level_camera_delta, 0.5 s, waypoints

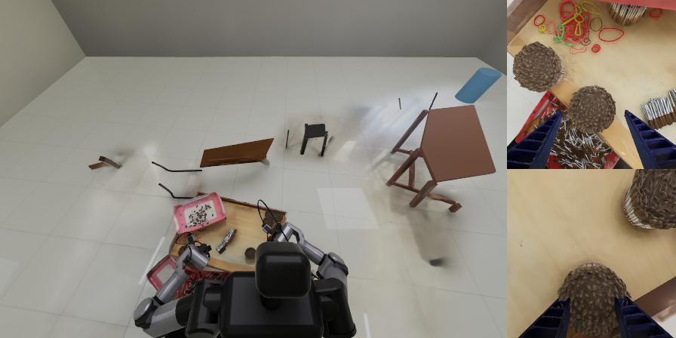R 132 1300 419, -21 95 21, 70 0 71, 49. L -318 1250 336, -20 91 35, 86 0 50, 83. Camera 1333, 1 79 62, 100 -1 0

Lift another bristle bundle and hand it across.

R504476505499504500488 L500500500500500500501
